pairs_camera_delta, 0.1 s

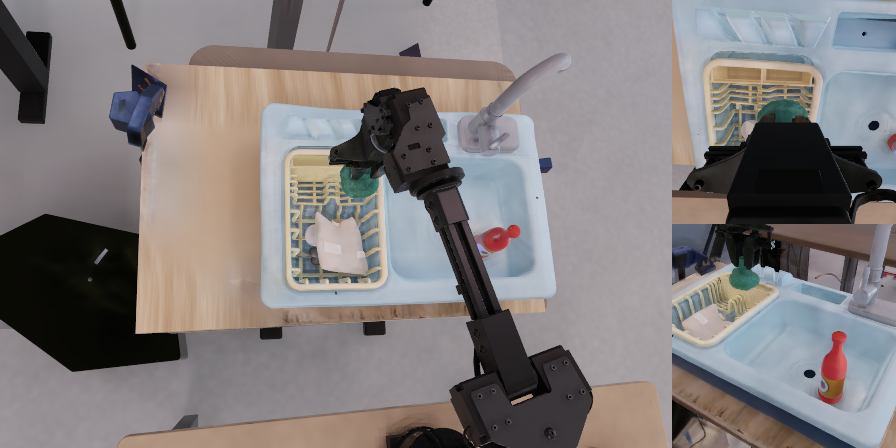R 35 -67 647, -18 24 95, 98 -7 20, 14. Camera 725, 18 -23 -96

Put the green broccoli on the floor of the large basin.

position x=+24 y=+1 z=+2 rotation rx=+1.3 ry=-0.2 rz=-0.1 grip=-14
